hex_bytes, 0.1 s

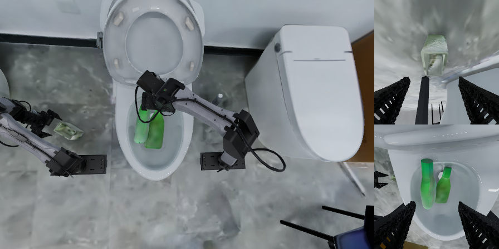R -1 814 232, -16 98 11, 99 17 0, 84. L -527 1137 185, 33 94 -11, 47 -6 88, 93. Camera 1309, 15 97 19, 99 -16 0

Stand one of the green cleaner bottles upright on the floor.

7D37BB8B67F27E37F91E98258208157E98137F300D
